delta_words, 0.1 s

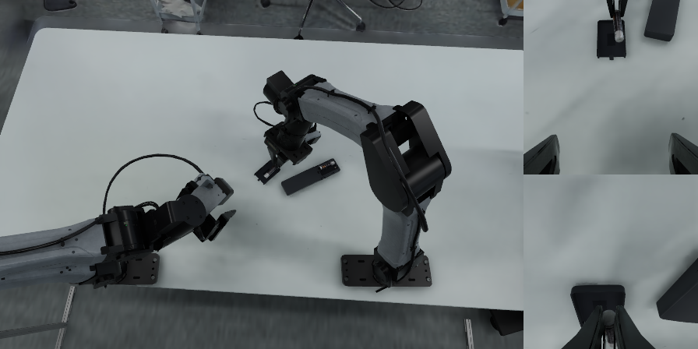R 39 785 305, -24 94 -23, 68 -1 -73, 10. L -95 732 191, 53 69 50, 68 1 -73, 70. Camera 817, 0 94 33, 100 0 0

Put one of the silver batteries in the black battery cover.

R right 1 up 2 near 1 tipaway 0 close 5 L right 0 tipaway 0
